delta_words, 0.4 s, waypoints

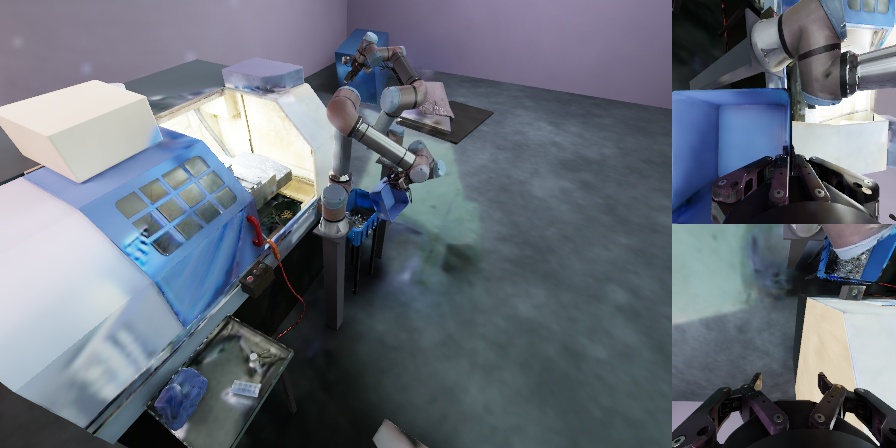R 74 699 2068, -42 88 22, -47 0 -88, 88. L 258 942 1329, -65 59 48, -47 -81 35, 4. Camera 1117, 0 68 73, 100 0 0

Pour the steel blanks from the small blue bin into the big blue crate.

L right 3 up 5 near 7 tipnear 1 tipright 1 close 4
